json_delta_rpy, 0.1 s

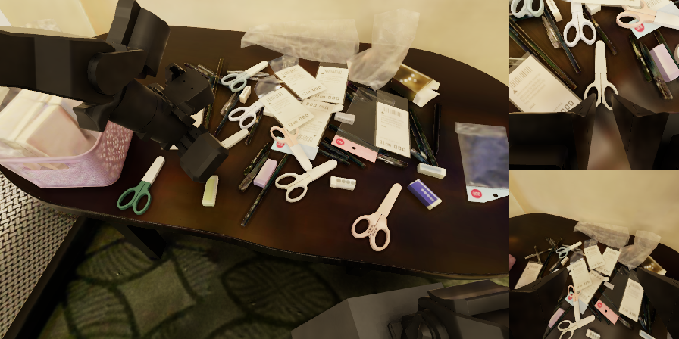R 352 -224 274, 76 2 -65, 3 -100 0, 85. L 339 19 44, 26 -43 -87, -85 -53 1, 18. Camera 29 -26 405, 56 -8 -83, -15 -99 0

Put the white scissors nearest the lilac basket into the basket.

{"left": {"position": {"x": 1.1, "y": -1.2, "z": -4.7}, "grip": 0.25}}
